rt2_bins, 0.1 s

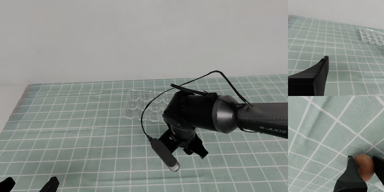R 309 -65 26, 16 -20 -97, 80 60 0, 37. L 167 284 148, 91 -12 -39, -5 -98 18, 100. Camera 86 44 489, 68 3 -74, 0 -100 -3

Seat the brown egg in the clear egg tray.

0 128 128 133 137 123 121 174 128 128 128 128 128 128 0
